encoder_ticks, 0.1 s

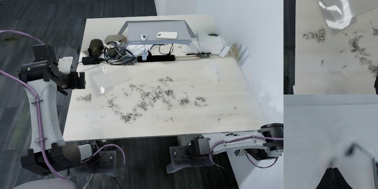R joints -94 144 70 -20 -47 86, 102 -599 -100, 73 1 -68, 1 100 3, 0. L joints 12 74 90 -78 6 11, 275 290 321, 49 -1 -87, -1 -100 1, 90. Camera -135 16 867, 52 -3 -85, -7 -100 0
984,3689,2842,1815,1512,3028,0,2183,2887,3074,1158,2120,2173,90

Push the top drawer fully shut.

998,3663,2839,1812,1461,3036,0,2183,2887,3074,1158,2120,2173,90
